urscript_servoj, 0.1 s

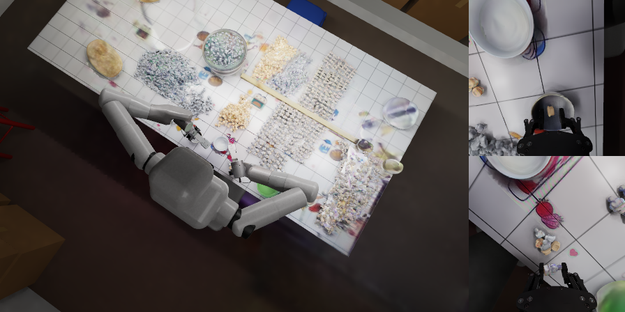R joints 80 34 -122 -129 132 29 -60, 172 -98 46, -1 4 -100, 72 -69 -4, 33. L joints -89 69 129 -129 -16 47 -39, 224 236 34, 0 -6 -100, -99 14 -1, 29. Camera 110 -128 1303, 11 7 -99, 54 -84 0
servoj([1.3985, 0.5993, -2.1342, -2.2569, 2.2984, 0.5023, -1.0488]) # right
rq_move(136) # right
servoj([-1.5470, 1.2020, 2.2435, -2.2530, -0.2785, 0.8165, -0.6840]) # left
rq_move(150) # left

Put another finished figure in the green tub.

servoj([1.5076, 0.7638, -2.1282, -2.3241, 2.2926, 0.6300, -0.9546]) # right
rq_move(255) # right
servoj([-1.5701, 1.2079, 2.2302, -2.2818, -0.2850, 0.8444, -0.7115]) # left
rq_move(149) # left
